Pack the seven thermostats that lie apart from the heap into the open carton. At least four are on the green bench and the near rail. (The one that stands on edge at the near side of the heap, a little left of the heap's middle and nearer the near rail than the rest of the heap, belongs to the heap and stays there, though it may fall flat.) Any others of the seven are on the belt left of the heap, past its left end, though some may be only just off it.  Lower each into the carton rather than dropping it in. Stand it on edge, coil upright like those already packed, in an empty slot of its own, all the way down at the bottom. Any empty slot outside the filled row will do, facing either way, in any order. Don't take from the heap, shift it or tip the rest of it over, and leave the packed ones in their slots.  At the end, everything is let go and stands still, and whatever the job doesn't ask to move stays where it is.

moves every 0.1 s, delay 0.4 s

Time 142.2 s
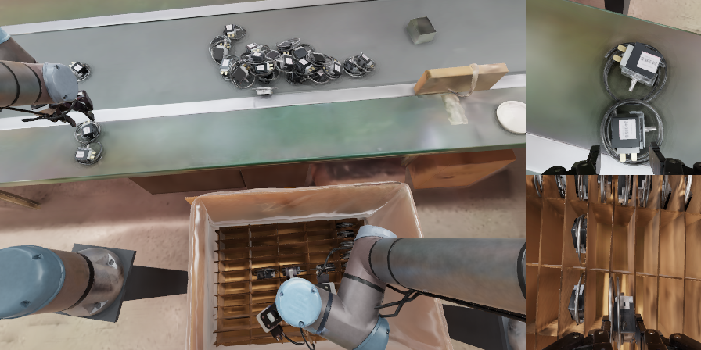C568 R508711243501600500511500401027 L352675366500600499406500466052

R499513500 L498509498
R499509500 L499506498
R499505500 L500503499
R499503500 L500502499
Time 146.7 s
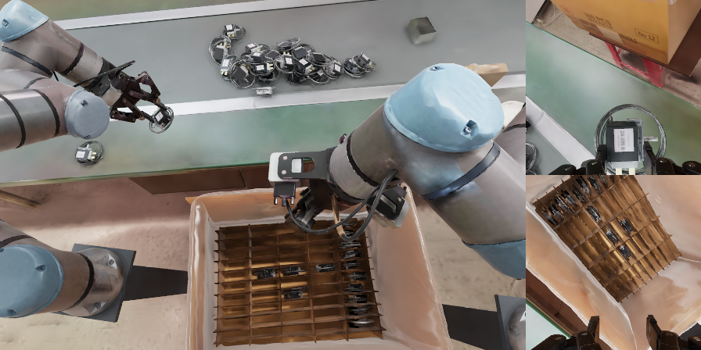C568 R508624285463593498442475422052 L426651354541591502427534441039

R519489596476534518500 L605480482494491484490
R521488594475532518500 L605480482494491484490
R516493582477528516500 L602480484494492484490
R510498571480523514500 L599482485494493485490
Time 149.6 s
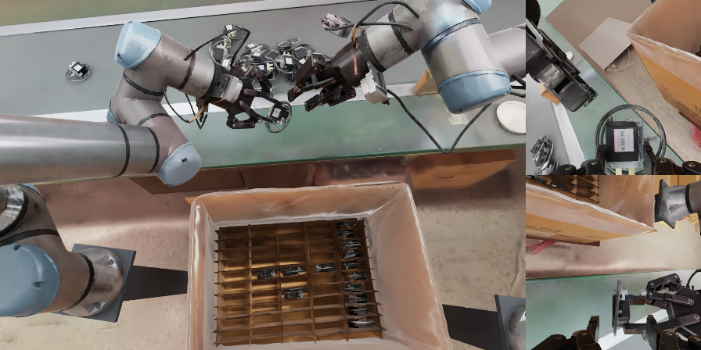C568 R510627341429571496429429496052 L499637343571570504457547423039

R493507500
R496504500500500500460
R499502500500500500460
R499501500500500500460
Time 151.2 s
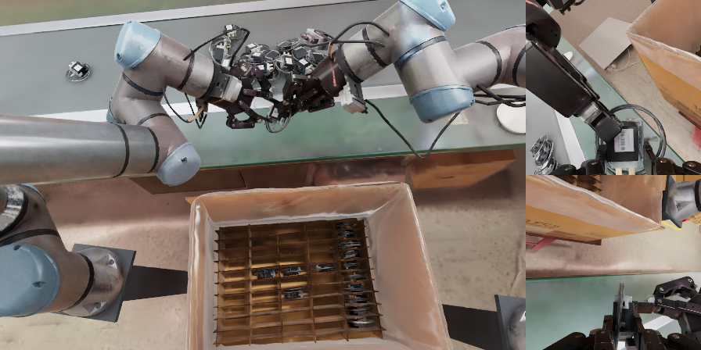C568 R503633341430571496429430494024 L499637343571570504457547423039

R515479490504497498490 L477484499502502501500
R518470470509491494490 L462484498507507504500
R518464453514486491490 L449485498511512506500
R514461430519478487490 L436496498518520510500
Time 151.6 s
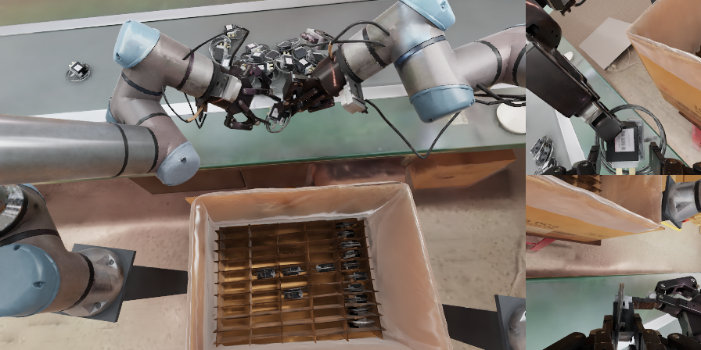C568 R504633341430571496429430494024 L498637343571570504457547423052

R509461411523472484490 L426505498523527513500
R505468397525467482490 L420515498526534515500
R504475388526464481490 L416521497528538517500
R504487383525461480490 L414524497529541517500
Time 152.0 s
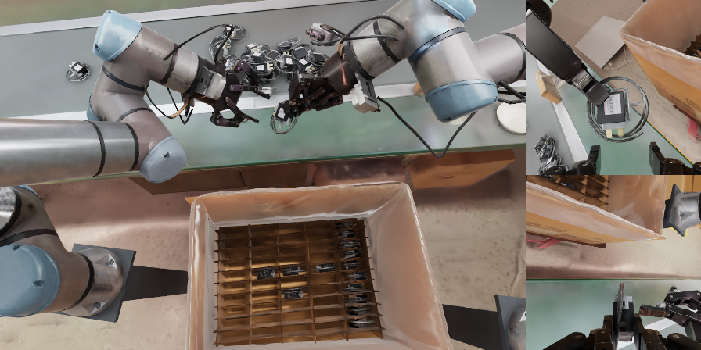C568 R507625334434575496426435482024 L489633342569573504450551429052

R504496380524459479490 L413526497528543518500
R505504379522458479490 L412527497527544518500
R505510378521457479490 L412528498526545518500
R505519384519456479490 L412528498524546518500
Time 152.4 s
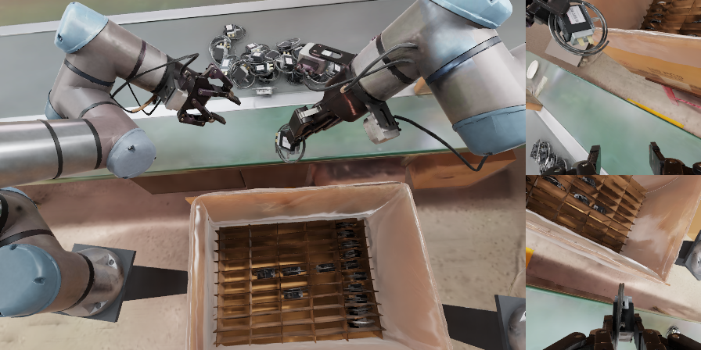C568 R508618312446584496426450454024 L472636342561579503430556454052

R505527390517455478490 L412528498523547517500
R506546407514454478490 L412527497521548517500
R506563422512453478490 L412527497519549517500
R506584442509455479490 L412527497517550517500
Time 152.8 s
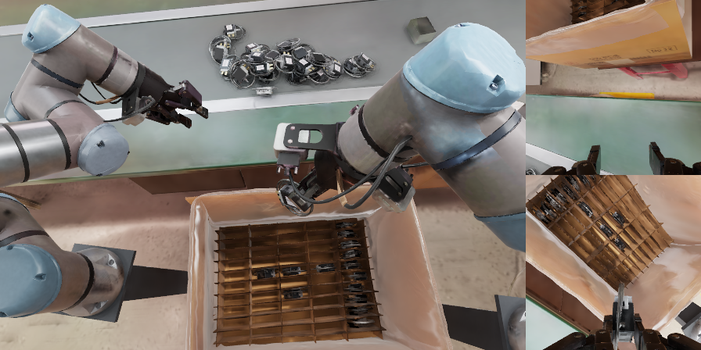C568 R508619283463593497442474423024 L451642342550587502413550496052

R506600457507457480490 L412527497516550518500
R505611471505465483490 L412527497514551517500
R505617480503472486490 L412527497513551517500
R504619487502481491490 L412527497511552517500
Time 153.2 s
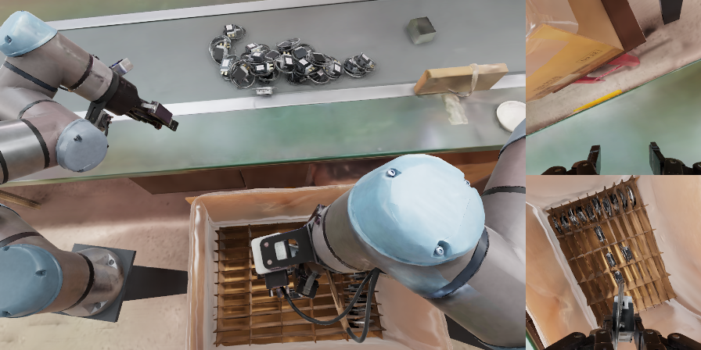C568 R509631258483599499477495403024 L427649342536593502416532544052

R504618492501488494490 L411527497509552517500
R503609495500494497490 L412527497507552517500
R503601497500497498490 L413527497505552517500
R503583498 L421525497503547515500
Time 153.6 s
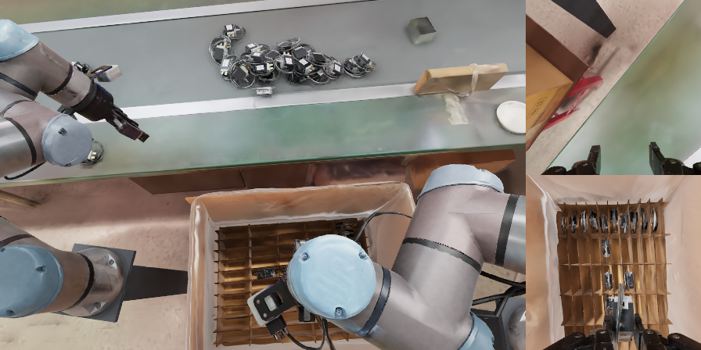C568 R509654252496600500502500400024 L408655342524597501436515575052

R503569499 L429522497502543514500
R503549499 L446517498501532510500
R503534499 L460512498500524508500
R502521500 L475508499500515505500
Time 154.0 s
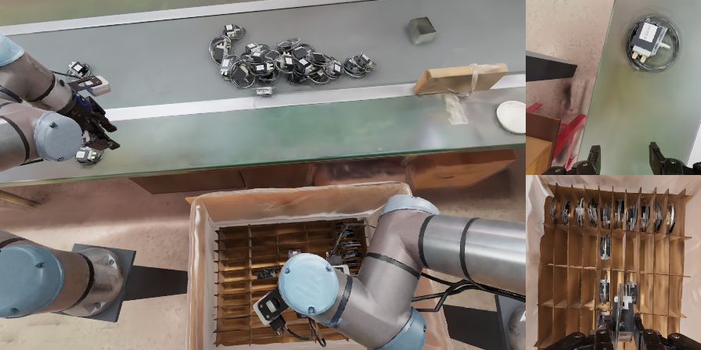C568 R509683250500600500510500400024 L385662342509600501478501597052

R502512500 L485505499499508503500
R502507500 L492503499500504501500
R502503500 L496502500
R502502500 L498501500
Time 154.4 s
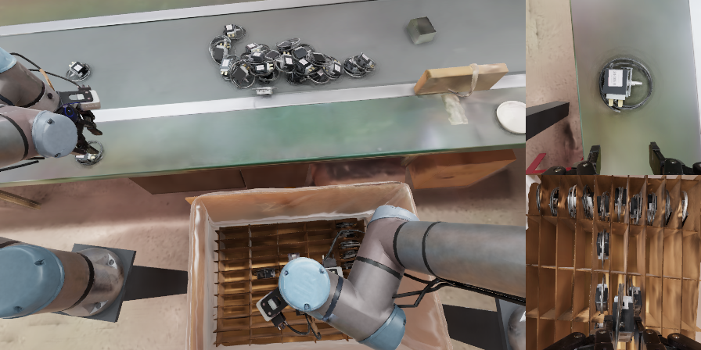C568 R510694250500600500510500401024 L372666341501600500504500600052

hold
hold
hold
hold
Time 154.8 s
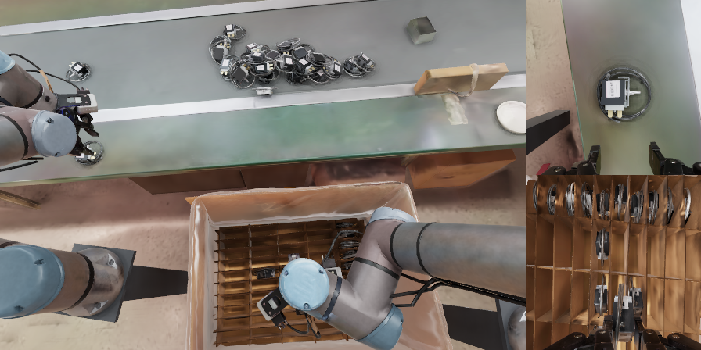C568 R510696250500600500510500401024 L370666341500600500507500600052

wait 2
R499503501 L498501500
R500507501 L495502499
R499510501 L492503499
R499513501 L490504499
R499515501 L489505499
R499515501 L489505499
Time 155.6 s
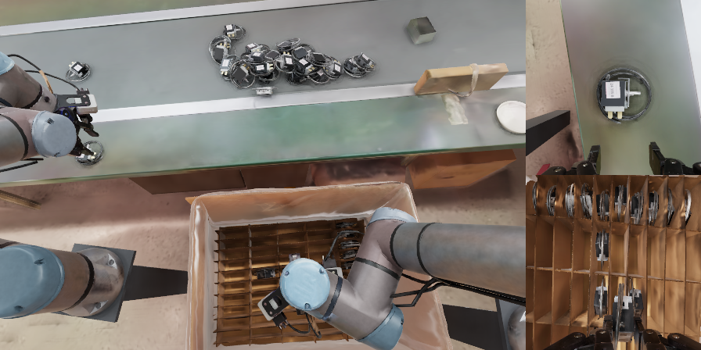C568 R510697250500600500510500401024 L370667341500600500507500600052

R499515502 L488505499
R499513503 L488505499
R499511503 L488505499499499501500
R499510503 L488505499
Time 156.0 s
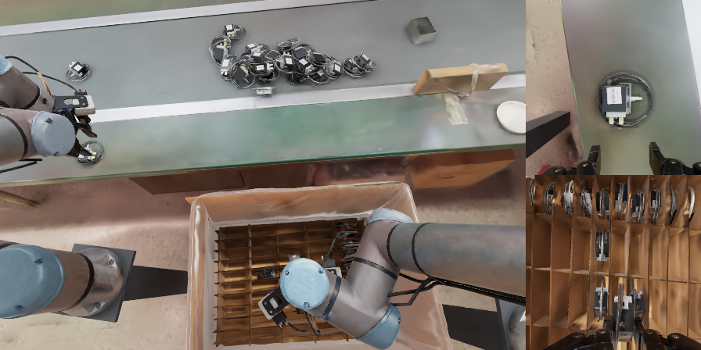C568 R510699250500600500510500401024 L368668341500600500507500600052

R499510502 L489506499
R499510501 L489506499
R499511501 L490506500
R498513501 L490507500
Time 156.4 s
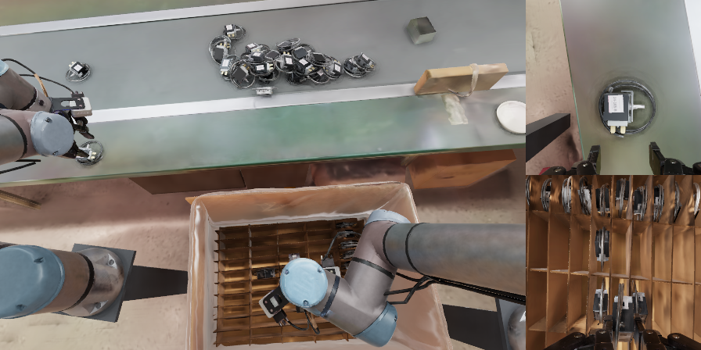C568 R510703251500600500510500401024 L365669341500600500507500600052

R498514501 L490508499
R498515501 L490508499
R499516500 L490509499
R499516500 L490509499
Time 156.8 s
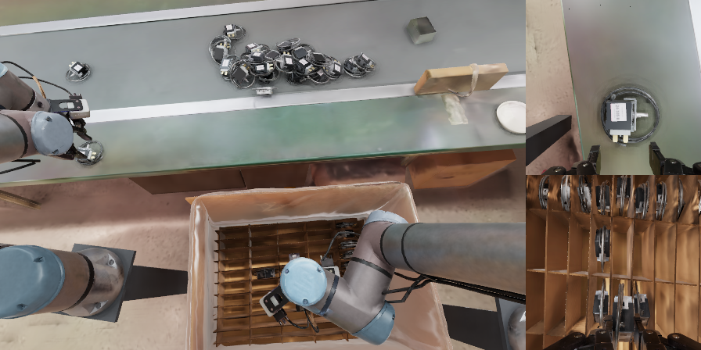C568 R510705251500600500510500401024 L362670340499600499506501600052

R499516500 L491509499
R499516500 L493510499
R498516500 L494510499
R498516501 L495511499
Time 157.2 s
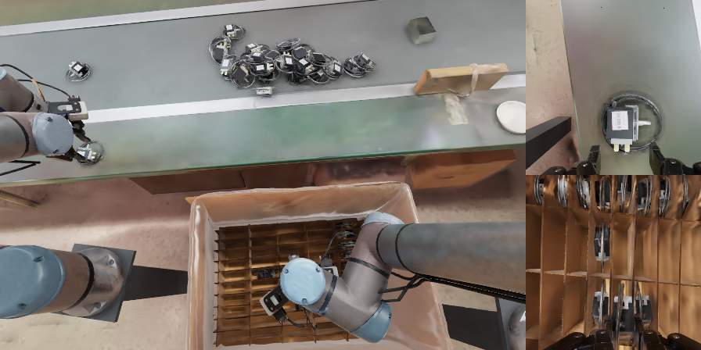C568 R510709251500600500510500401024 L360673340499600499506501600052

R498516501 L496512499
R499516501 L496512500
R499512500 L497509500
R499508500 L498506500
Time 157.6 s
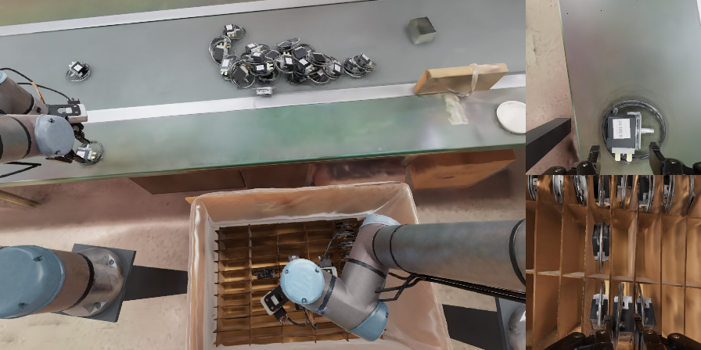C568 R510713251500600500510500401024 L358675340499600499506501600052

R499505500 L499503500
R499502500
hold
hold
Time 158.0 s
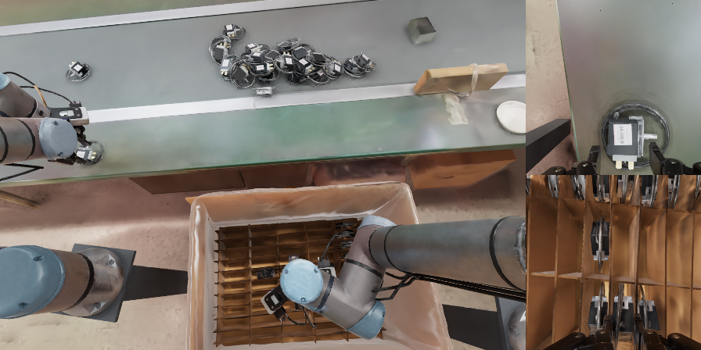C568 R510716251500600500510500401024 L357678340499600499506501600052

hold
hold
R499500500500500500514 L500501500501500500500
R499500500500500500512 L500502500502500501500
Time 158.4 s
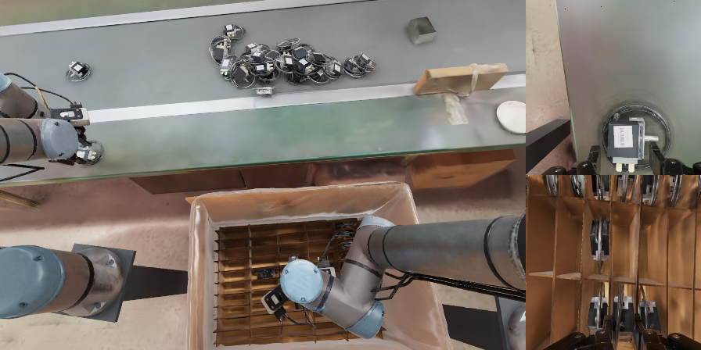C568 R510717251500600500510500401024 L357678340499600499506501600052

R500500500500500500512 L500505500504499502500
R500500500500500500512 L500507501506499504500
R501500500500500500511 L500508501506499504500
L500507501506500504500
R501497500 L500505500504500503500
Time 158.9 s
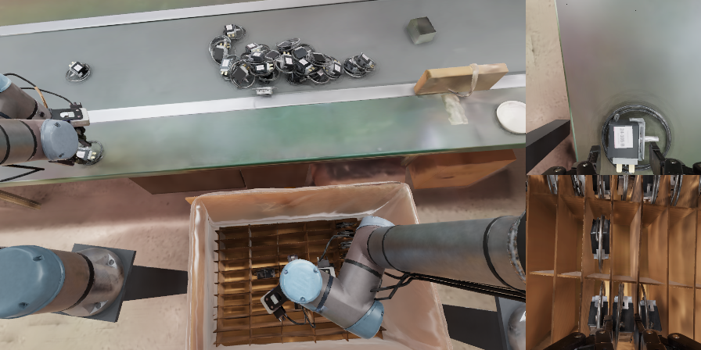C568 R510717251500600500510500401025 L357678340499600500506500600052

R501493500 L500503500502500502500
R501480500 L500502500501500501460
R500466500 L501501500501500500460
R500448500500500500516 L501500500500500500460
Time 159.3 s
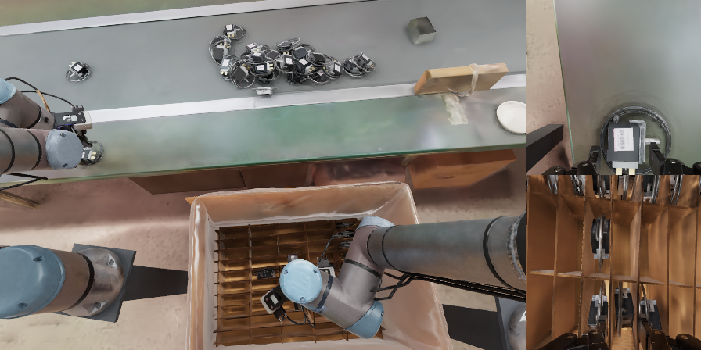C568 R510717251500600500510500401036 L357680340495600505506495600052

R500434500500500500516 L501500500
R500423500500500500516 L501500500500500500460
R500416500500500500516 L500500500500500500461
R501412500500500500505 L500497500500500500461
